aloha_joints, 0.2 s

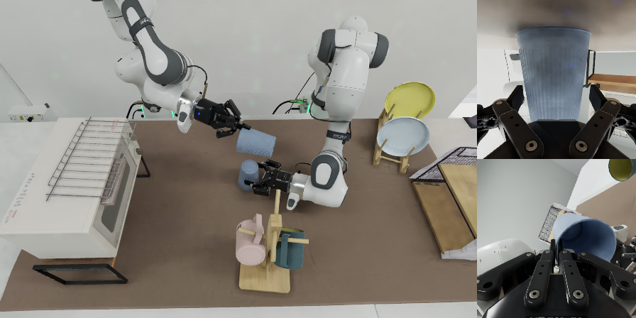R joints 47 -13 -14 -137 126 143 -77, 475 -6 314, 42 90 -12, 36 -29 -89, 6. L joints -24 37 2 -104 -76 92 -37, 472 14 70, -44 -88 -18, 89 -45 1, 88. Camera 1051 -58 916, -61 3 -80, 4 100 1
[-0.423, 0.646, 0.035, -1.810, -1.332, 1.600, -0.652, 1.00, 0.829, -0.226, -0.246, -2.387, 2.198, 2.502, -1.347, 0.07]

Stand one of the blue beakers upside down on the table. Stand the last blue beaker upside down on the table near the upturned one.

[-0.408, 0.647, 0.044, -1.799, -1.316, 1.578, -0.658, 1.00, 0.829, -0.226, -0.246, -2.387, 2.198, 2.502, -1.347, 0.00]
